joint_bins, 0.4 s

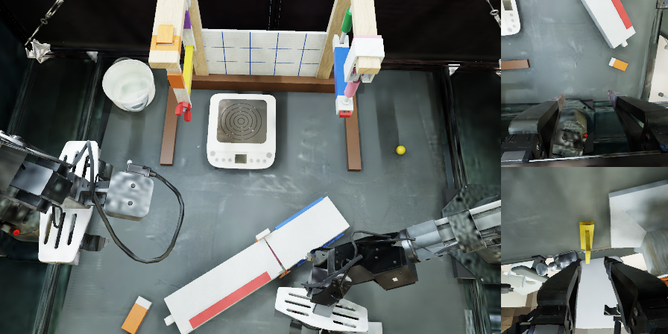R joints 15 14 20 39 46 93, -227 -81 71, -49 9 -87, -20 -98 1, 29. L joints -18 -28 17 2 90 -18, -59 240 278, -1 -16 -99, -100 0 1, 60. Camera -183 23 836, 36 2 -93, 5 -100 0

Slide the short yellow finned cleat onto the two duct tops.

134 136 127 131 118 127 116 128 128 128 128 128 128 255
